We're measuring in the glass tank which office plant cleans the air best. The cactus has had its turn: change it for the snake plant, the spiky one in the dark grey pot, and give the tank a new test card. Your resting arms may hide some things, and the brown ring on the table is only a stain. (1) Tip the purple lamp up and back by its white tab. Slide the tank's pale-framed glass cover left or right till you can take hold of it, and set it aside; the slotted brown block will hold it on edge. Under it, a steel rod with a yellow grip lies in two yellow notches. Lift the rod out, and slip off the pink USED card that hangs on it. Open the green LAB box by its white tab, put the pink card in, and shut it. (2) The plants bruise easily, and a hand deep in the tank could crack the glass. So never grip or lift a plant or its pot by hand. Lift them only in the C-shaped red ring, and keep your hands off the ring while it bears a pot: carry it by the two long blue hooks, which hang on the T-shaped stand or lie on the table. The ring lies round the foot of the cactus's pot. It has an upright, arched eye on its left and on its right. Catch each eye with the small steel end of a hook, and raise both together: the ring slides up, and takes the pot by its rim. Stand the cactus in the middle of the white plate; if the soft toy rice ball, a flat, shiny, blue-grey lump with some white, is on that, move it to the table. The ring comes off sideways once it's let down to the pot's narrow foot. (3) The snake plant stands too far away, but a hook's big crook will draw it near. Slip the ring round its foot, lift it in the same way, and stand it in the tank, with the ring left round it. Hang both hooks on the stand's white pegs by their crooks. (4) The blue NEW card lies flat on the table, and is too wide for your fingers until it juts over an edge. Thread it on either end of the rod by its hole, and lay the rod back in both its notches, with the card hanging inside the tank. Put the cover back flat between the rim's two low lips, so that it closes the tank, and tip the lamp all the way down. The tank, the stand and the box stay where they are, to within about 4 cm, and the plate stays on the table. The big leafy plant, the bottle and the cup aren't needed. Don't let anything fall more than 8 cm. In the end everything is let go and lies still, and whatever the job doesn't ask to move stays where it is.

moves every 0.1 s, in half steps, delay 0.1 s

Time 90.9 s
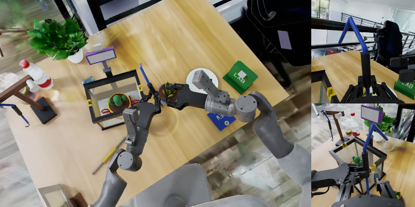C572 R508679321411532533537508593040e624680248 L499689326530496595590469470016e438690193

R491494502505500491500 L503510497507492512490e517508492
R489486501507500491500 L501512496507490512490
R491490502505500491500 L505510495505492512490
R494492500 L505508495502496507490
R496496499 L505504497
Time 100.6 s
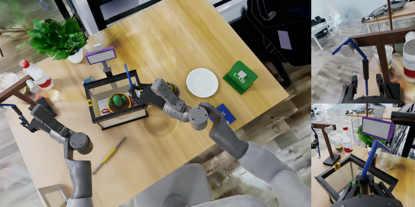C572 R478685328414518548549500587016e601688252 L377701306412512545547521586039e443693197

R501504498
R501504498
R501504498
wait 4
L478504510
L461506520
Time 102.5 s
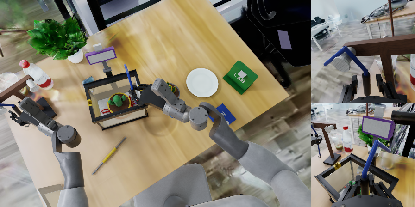C572 R478685327414519548548500588016e602688252 L365703313412512545547521586039e440691205

L489500503
L494500500
hold
hold
hold
L498498499500500500461
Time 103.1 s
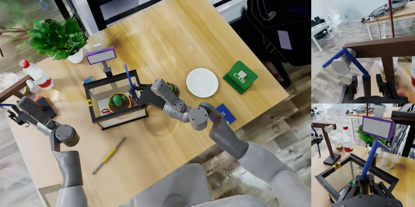C572 R478685327414519548548500588016e602688252 L364703313412512545547521586039e440691206

L498500499500500500461
L500500500500500500474
L500500500500500500485
L500500500500500500485
L500500500500500500485
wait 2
L501478498
L501456498
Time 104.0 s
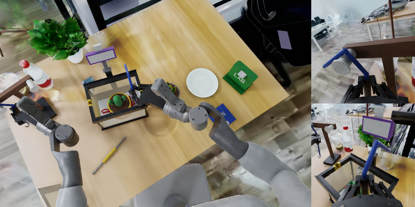C572 R478685327414519548548500588016e602688252 L364702313412512545547521586016e439691205

L518460474
L538482453
L538500455
L536488469499512498490
L540478478498524493490
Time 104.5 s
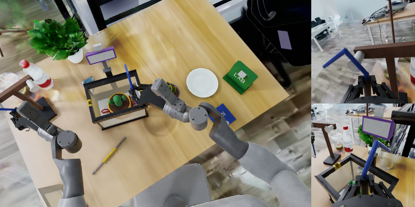C572 R478685327414519548548500588016e602688252 L370696307413512547549521585016e439690197

L532466490496532493490
L522462504496534493490
L516458511495536495490e471470456
L516460511495536495490e470468460
L514462508496534493490
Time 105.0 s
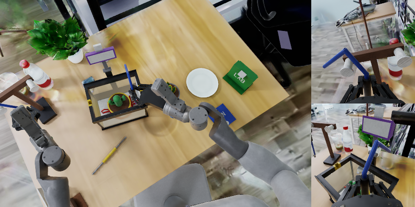C572 R478685327414519548548500588016e602688252 L378688308432521570573518565016e433684183

L516460511496534493490
L521458512498536493490
L528458512498536493490
L537460510500534494490
L544458513502536492490
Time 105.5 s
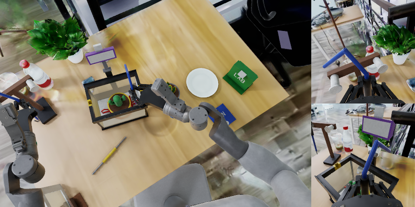C572 R478685327414519548548500588016e602688252 L385678312461527588592512537016e424674176

L554460515505536491490
L556458516509534492490
L558464515509530492490
L559468513508528494490
L545476509505522495490e498502508
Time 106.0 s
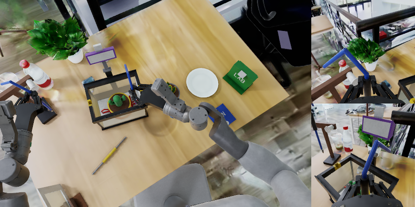C572 R478685327414519548548500588016e602688252 L401668317493523597600503507016e420669175

L547476511508520494490e501508511
L554470513510520493490
L559474513509522492490
L559472513508522494490
L561470513510524495490
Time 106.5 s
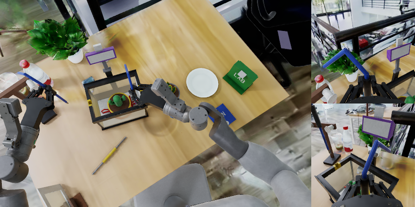C572 R478685327414519548548500588016e602688252 L415662319514516598599497487016e419669178

L559474513510522495490
L559478511508524494490
L568478509508530494490
L546484507505522497490
L541496503502522499490
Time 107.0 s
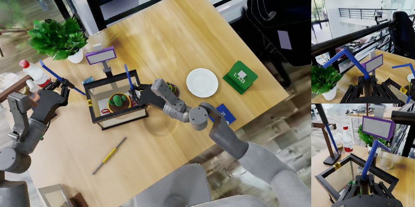C572 R478685327414519548548500588016e602688252 L431655322536507593593494464016e417668182

L550500500502530501490e488494528
L545514494501534504490
L536520490498534508490
L523534486495532511490
L518538482494530513490
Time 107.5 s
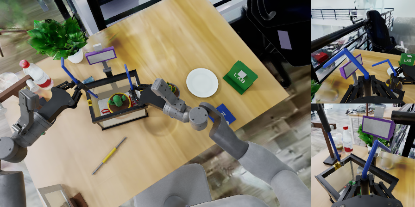C572 R478685327414519548548500588016e602688252 L443658320561509579579497439016e413664189

L514544481492530512490
L516544482492530512490
L507554490495520509490
L503560497498510506490
L505558497498506501490
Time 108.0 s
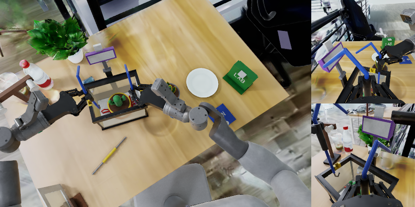C572 R478685327414519548548500588016e602688252 L446668315576519562564500423016e410660195

L505532497
L502526501
L500530500
L502532501e498498499
L502526499e496494499
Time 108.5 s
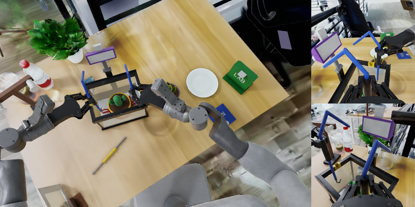C572 R478685327414519548548500588016e602688252 L446679315577520560562500421016e412663196

L500522500
L500516500
L500516500
L500516500
L502520501
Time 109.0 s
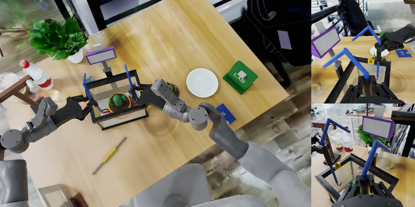C572 R478685327414519548548500588016e602688252 L446683315577520560562500421016e411663196

L502516499
L502510499e494490498
L502506499e494490498
hold
hold
